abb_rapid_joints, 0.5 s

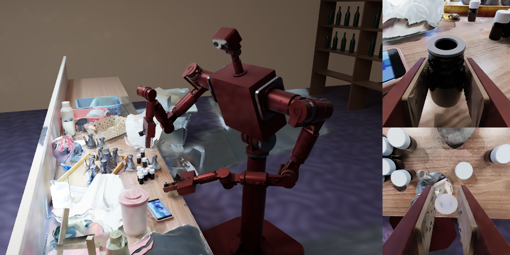R joints 154 -70 -91 -109 27 141 27, 459 -373 141, 13 0 -99, -28 -96 -4, 15. L joints 60 105 -36 -65 63 20 -64, 517 -64 44, 75 -59 -31, -62 -79 0, 25. Base. Camera 1196 1183 865, -52 -79 -34, -84 55 0
T_ROB_R: MoveAbsJ [154.5,-70.3,-91.0,-108.6,27.4,140.9,27.5], vmax, fine, tool0;
T_ROB_R: g_MoveTo 15.4;
T_ROB_L: MoveAbsJ [60.4,105.3,-35.8,-64.9,63.0,19.9,-64.1], vmax, fine, tool0;
T_ROB_L: g_MoveTo 24.6;
Set_base [0.0,0.0,0.0];

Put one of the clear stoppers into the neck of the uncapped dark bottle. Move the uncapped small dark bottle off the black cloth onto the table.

T_ROB_R: MoveAbsJ [158.0,-87.3,-102.6,-97.4,15.2,137.0,42.5], vmax, fine, tool0;
T_ROB_R: g_MoveTo 12.6;
T_ROB_L: MoveAbsJ [55.5,111.8,-30.7,-51.0,72.8,13.4,-76.2], vmax, fine, tool0;
T_ROB_L: g_MoveTo 11.7;
